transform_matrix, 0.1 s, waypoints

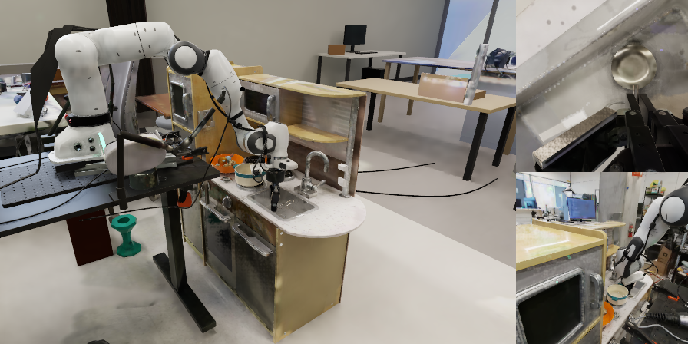R 568 -291 30, -16 -16 -97, 48 85 -22, 8. Camera -154 -1280 718, 50 77 -40, 84 -55 0
matrix: -0.862 0.479 -0.162 0.568 0.502 0.850 -0.157 -0.291 0.063 -0.217 -0.974 0.030; gripper: 0.008

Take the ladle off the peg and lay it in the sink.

matrix: -0.863 0.479 -0.162 0.569 0.502 0.851 -0.156 -0.290 0.063 -0.215 -0.974 0.030; gripper: 0.027
